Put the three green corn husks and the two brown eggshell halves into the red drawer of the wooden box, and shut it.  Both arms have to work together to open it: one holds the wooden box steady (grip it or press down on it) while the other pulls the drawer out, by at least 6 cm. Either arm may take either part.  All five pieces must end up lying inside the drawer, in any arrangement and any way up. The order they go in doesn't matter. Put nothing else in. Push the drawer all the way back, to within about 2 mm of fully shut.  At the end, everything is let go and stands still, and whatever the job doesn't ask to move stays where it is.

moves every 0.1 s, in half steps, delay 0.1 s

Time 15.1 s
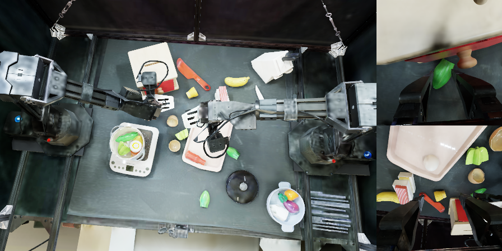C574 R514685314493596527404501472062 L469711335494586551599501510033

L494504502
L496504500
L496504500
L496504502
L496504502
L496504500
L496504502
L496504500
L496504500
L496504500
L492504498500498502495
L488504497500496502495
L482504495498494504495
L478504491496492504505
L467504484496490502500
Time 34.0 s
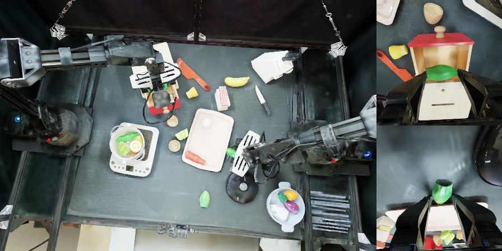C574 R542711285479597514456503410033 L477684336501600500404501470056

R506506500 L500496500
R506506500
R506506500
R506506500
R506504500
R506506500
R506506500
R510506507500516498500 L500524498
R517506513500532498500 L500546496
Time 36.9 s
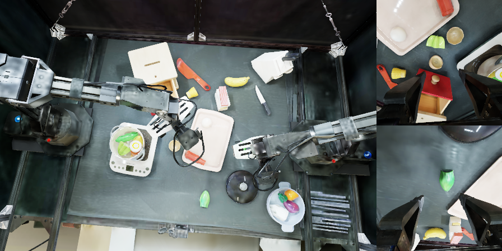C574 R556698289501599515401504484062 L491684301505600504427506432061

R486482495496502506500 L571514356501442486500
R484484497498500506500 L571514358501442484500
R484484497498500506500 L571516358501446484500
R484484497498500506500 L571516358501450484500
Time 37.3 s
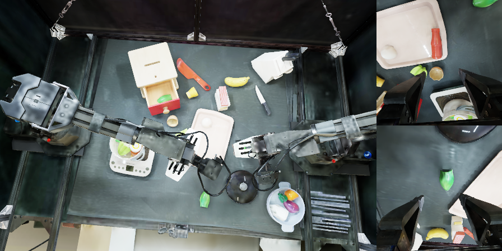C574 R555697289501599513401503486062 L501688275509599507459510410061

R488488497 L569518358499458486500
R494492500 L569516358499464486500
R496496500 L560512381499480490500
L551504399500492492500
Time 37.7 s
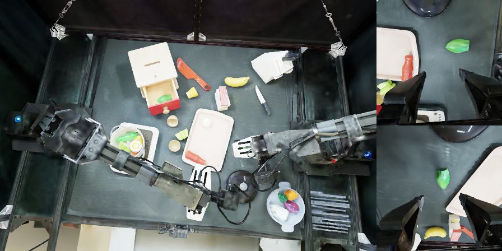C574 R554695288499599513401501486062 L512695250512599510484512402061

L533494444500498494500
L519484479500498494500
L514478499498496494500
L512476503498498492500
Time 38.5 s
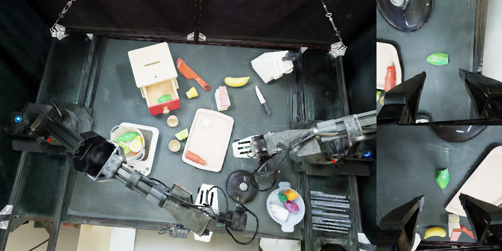C574 R554695288499599513401501486062 L516697240513599510485512402061

L506484506
L504488504
L502490502
L500494500
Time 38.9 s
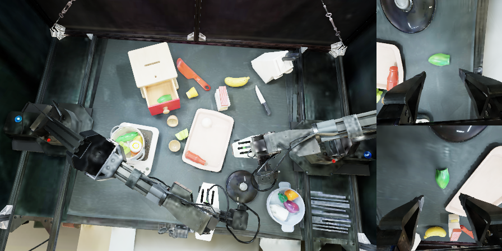C574 R554695288499599512401501486062 L517695240514598510486512402061

hold
hold
hold
hold
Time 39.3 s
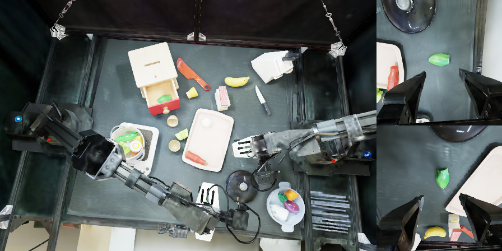C574 R554695288499599512401501486062 L517695240515598510486512402061

hold
L500524504500498500500
L500546508500496500500
L501556512502494500500
L501554512
L498534508
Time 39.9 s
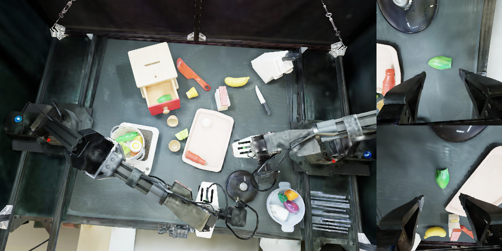C574 R554695288499599512401501486062 L517701241515598510489512401061

L498520504
L498508500
L498504500
hold
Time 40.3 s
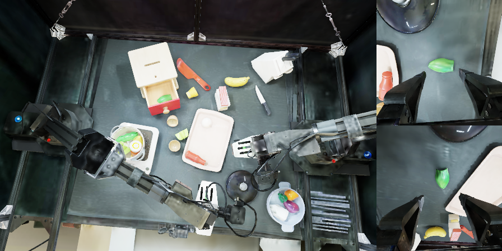C574 R554695288499599512401501486062 L517704242515598511489512401061

hold
hold
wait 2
L500516500500498500500
L498532500500496500500
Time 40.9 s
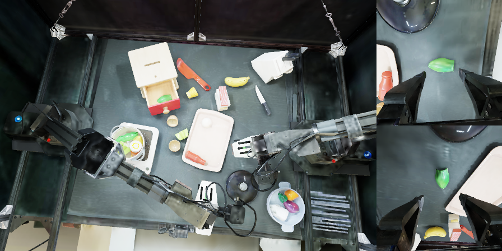C574 R554695288499599512401501486062 L517705242515598511489512401061

L498536502
L498534502
L500524504
L498522506
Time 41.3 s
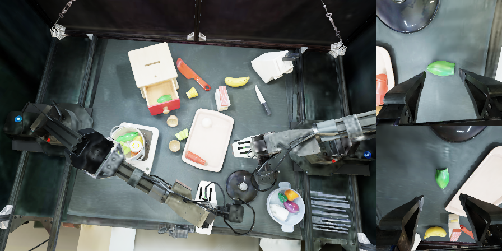C574 R554695288499599512401501486062 L517708242516598510491512401061

L499520512496500502500
L501518518492500502500
L503516516482500503500
L503514512474502503500
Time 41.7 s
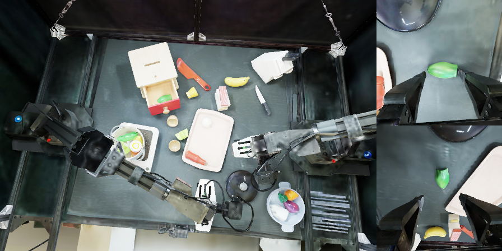C574 R554695288499599512401501486062 L517711244515599507491509401061

L502512506480502503488
L502508502490500503488
L498506498496502502492
L496506496498504502495
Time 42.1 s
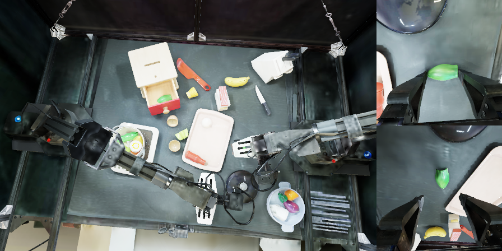C574 R554695288499599512401501486062 L518712245514599498491499400055

L496506498500502502495
L498506498500502500495
L496508498500502502489
L498506498
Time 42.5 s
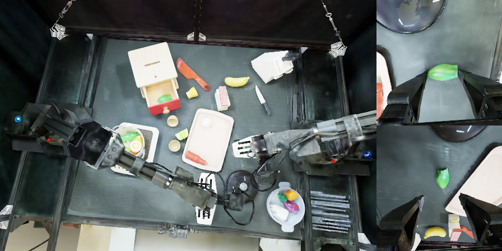C574 R554695288499599512401501486062 L518712245514599498491499400055

L498506500
L498506500
L498506500
L496488500
L494472500
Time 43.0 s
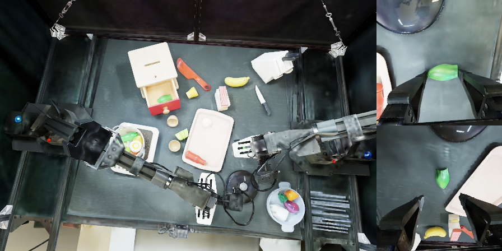C574 R554695288499599512401501486062 L518712245513599498490499401054

L481442527500510500490
L473414552502520498490
L461402590504534498490
L454408619504544500490
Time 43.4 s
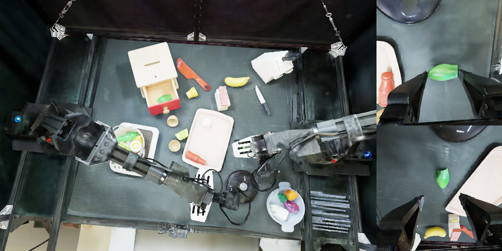C574 R554695288499599512401501486062 L512704250511599498480500402054

R500500500500518504500 L447420635504552502490
R500502500500534504500 L443430637504558504490
R500506500498566508500 L441444639506562504490
R498512500499588510500 L437454639506564506490
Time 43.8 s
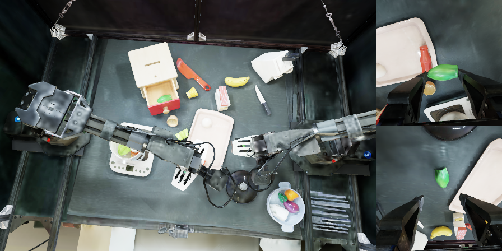C574 R554695289499599513400499501062 L503691272508600498446503416054

R498520498497600510500 L437464641504564506490
R496524500497602512500 L436472646504562506490
R494528500497602512500 L435478644502556506490
R496532500499604510500 L435484644502552506490
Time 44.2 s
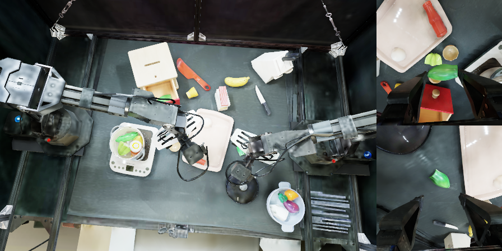C574 R553698288498599512426490566062 L492685301504600500413504450054

R498534502498596508500 L437490641502542506490
R498534500498586508500 L437496639500534506490
R500526502498562506500 L450498615500518504490
R502522504500542504500 L459502590
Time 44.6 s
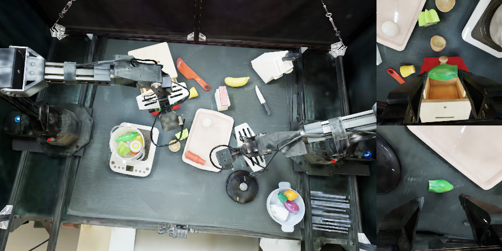C574 R552702288499599512468488594062 L483683322502600501404502471054

R506516504500520500500 L476504547
R506510504500508498500 L489506519
R508508502 L494506504
R506506502 L496506500
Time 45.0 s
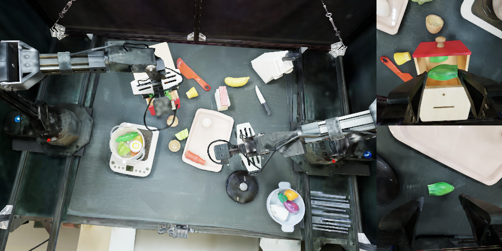C574 R551704288498599512480488597062 L479682331502600501404502472054

R508508502 L498506500
R506506502
R506504502
R504504500
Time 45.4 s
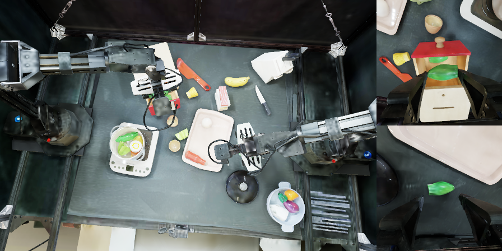C574 R552704288499599512480488597062 L479683331501600501404501472054

hold
hold
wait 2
R502516502500502500500 L498526502
R504532502500504500500 L498550502
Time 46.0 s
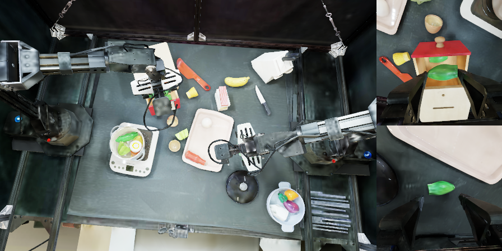C574 R552705288500599512481488597062 L479683331501600501404502472054

R500532502 L498566502
R500526502 L500570502
R498516504 L498556502
R498510508 L500540502
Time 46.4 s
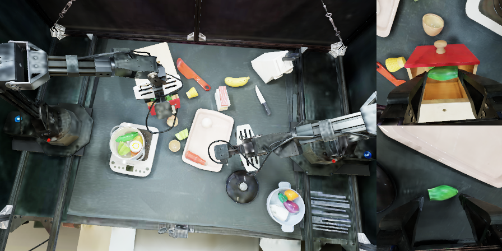C574 R553710288500599512482488598062 L479693331502600501404502471054

R499506512498500500500 L500522502
R499508516494500498500 L500514500
R499514516484500497500 L498506500500500500514
R499518514474502495500 L500504500500502500507
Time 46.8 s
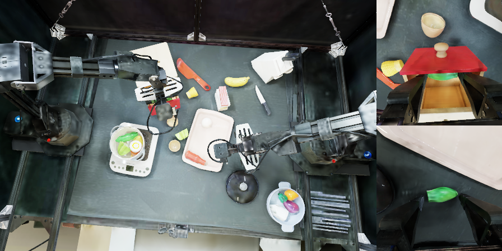C574 R552710289500600509482491598062 L479697331502600501404502471055

R501514512482504495487 L498504500500502502505
R499510510492504496486
R500508508498500498491
R502510504500498498494
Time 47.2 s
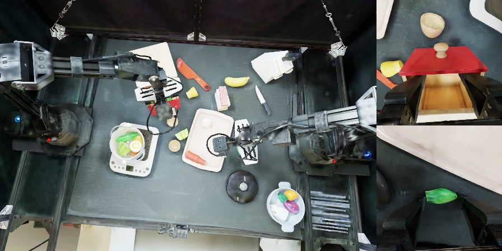C574 R552711290501600499484501599055 L479697331502600501404502472059

R502510504500498498494
R500510504500498498494
R500510502500498498488 L502454500
R502510504 L502410500
R502492504 L470390510508500498500
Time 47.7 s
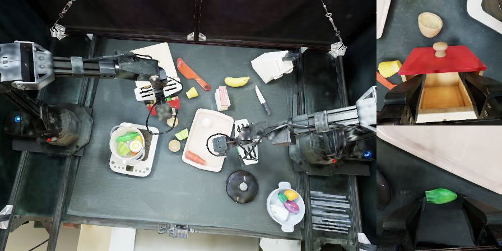C574 R552711290501600499483501599055 L478695331499600500404499472059

R502476504 L439392521514500497500
R498440506 L405412531522498501500
R486404507 L382432536526498505500
R463372518500496504490 L372446537530498506500
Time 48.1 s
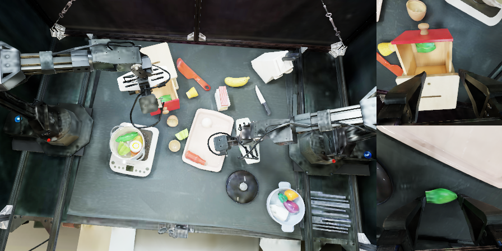C574 R554707291504600499484502599055 L466679335498600509404500473059

R447356527500492506490 L368450539530496506500
R420364542500468508490 L372458539526496507500
R401378553503444512490 L376462537522496505500
R383408564505422514490 L397472529514498503500
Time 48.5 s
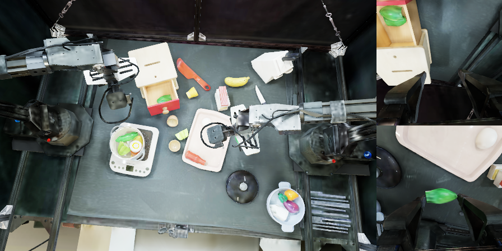C574 R544686296503600499471501596055 L444670341494597525404502472059

R375432569507410514490 L419482522508500504500
R371454569509404514490 L455492514
R371468569511402513490 L480500507
R373482569515402513490 L496502502
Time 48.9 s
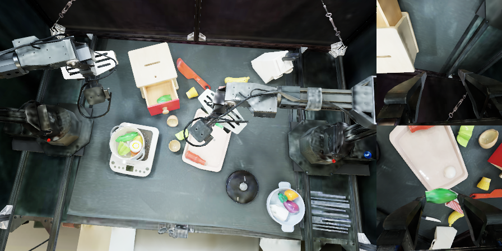C574 R523676307496600501424496565055 L431666345493595530404502472059

R373490569515402513490
R368498571517404513490
R364504573517408513490
R366510573515424511490
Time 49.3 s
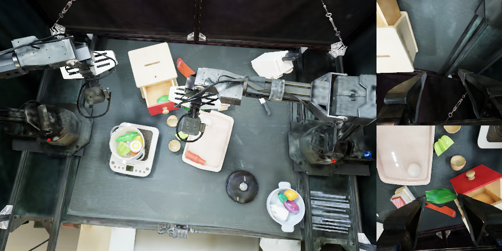C574 R502678319489599504401489507055 L431666345493595530404502471059

R370514573513440509490
R393508560508468508490
R416504544504488506490
R451488523502496506490
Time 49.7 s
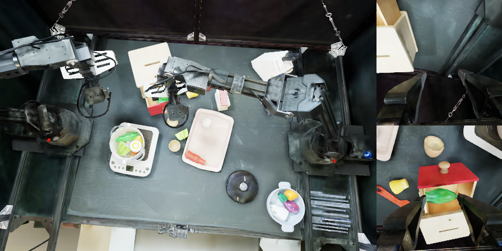C574 R481685331485599506404487475055 L431666345493595530404502472059

R476478509500496506490
R490470503500496506490
R494470502
R496472502
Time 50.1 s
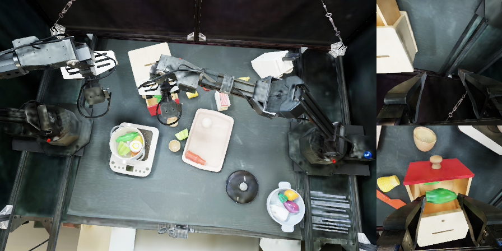C574 R477686333485599505404487474055 L431666345492595530404502472059

R494472502502498506490
R496474502
R496478500
R498480500
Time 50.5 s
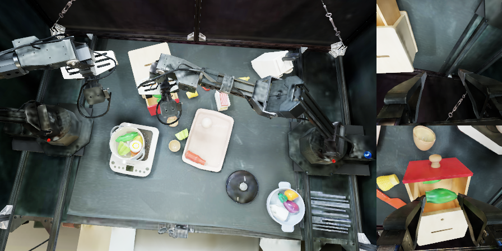C574 R477686333484599505405486473055 L431666345492595530404502472059

R498482500
R500486500
R500492500
hold
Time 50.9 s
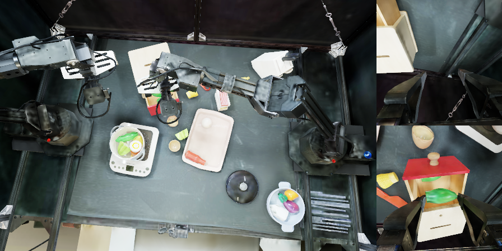C574 R477683333483598506405485473055 L431666345492595530404502472059

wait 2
R498524498498500498490
R498544498498500496490
R498564496498500492490
R500582494497498490490
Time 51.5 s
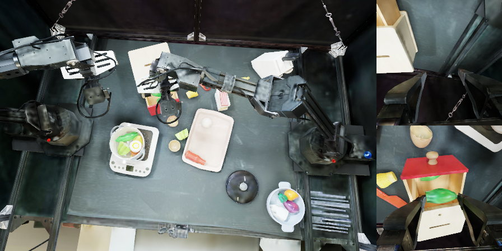C574 R476684333482598506405484473055 L431666345493595530404502472059

R502578496497498490490
R504564496497500490490
R504548496498500492490
R506540496498500492490
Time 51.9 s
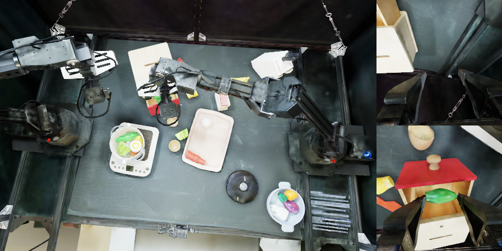C574 R475691334484599506405486473055 L431666345493595530404502472059

R504534496498500494514
R506534496498500494506
R504532496498500494500
R504530496498500494500
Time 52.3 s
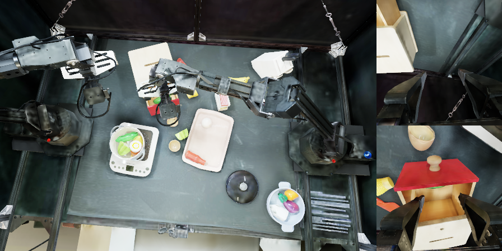C574 R475692334484599506405486473060 L431666345493595530404502472059

R506524496
R502512496
R502506496
R500504496
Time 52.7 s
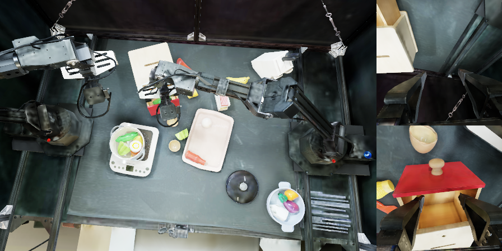C574 R476695333486599505405488473060 L431666345493595530404502472059

R506456496
R514410493
R528402460498504494500
R538408430495510490500
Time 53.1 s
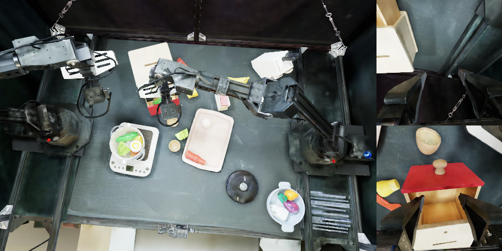C574 R479691332490599504404492473060 L431666345493595530404502472059

R541462402495512484500
R544516390493512480500
R534556414495508486500
R523566445
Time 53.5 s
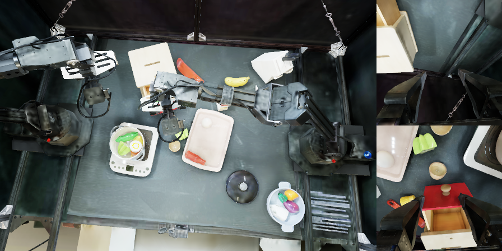C574 R485689316502600500402502480060 L431666345493595530404502472059

R511550477
R506532494
R502508502
R498492502
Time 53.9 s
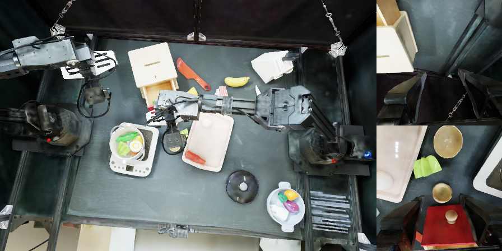C574 R488701311504600500402504480060 L431666345493595530404502472059

R498482502
R498482502
R498480502
R496480502
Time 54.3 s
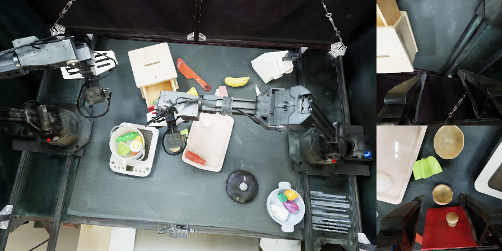C574 R488701311504600500402503481060 L431666345493595530404502472059

R498484502
R500492502
R500496502
hold
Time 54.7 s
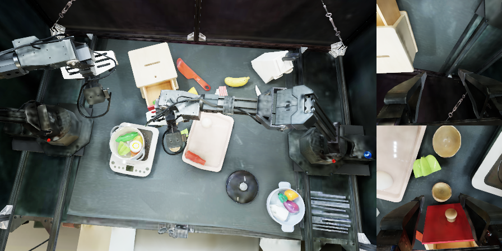C574 R488699311502600500402502481060 L431666345493595530404502472059

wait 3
R500504504518498505500
R499506510534500508500
R496510506543498510500
R496516500542494508500
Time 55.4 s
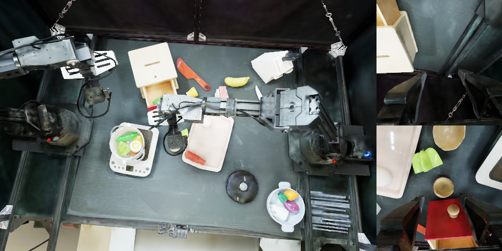C574 R488700314499599513401502483060 L431666345493595530404502472059

R496528502528494505500
R497538510514496501500
R499540514
R501542512
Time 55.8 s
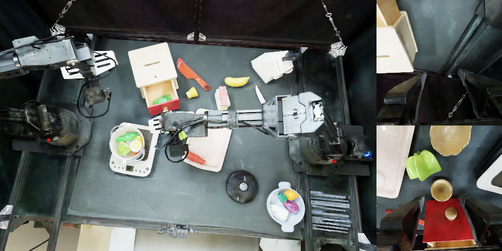C574 R487703314494596527402500481060 L431666345493595530404502472059

R503540510
R505536510
R506530506500500496466
R506526506500500494466
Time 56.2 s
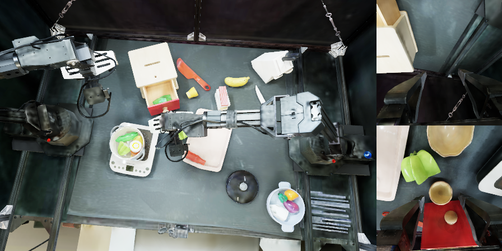C574 R487705314494596527402499481054 L431666345493595530404502472059

R506522506500500496478
R506522506500500496487
R504522506500500496487
R506522506500500494487
R506520506
R504520504
R506502500
R506488496
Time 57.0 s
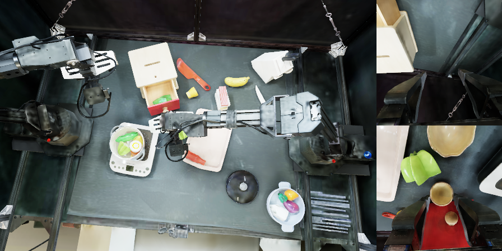C574 R487705314494596527402500481040 L431666345493595530404502472059

R505454488502498498490
R499420482504496502490
R489378489506492508490
R480350493509488512490
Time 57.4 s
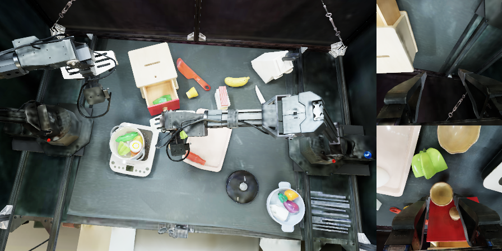C574 R489700314498596528402504482040 L431666345493595530404502472059

R464364532511488511490
R453384567511488511490
R449432599511492509490
R452476619510496507490
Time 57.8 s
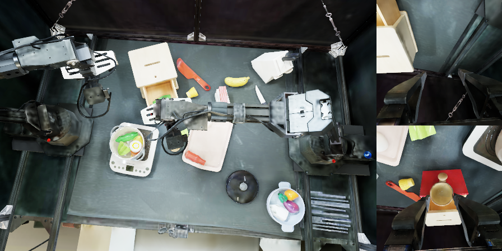C574 R483680320490594533403499474040 L431666345493595530404502472059

R461502602506498504490
R468508576
R480506537
R487500511
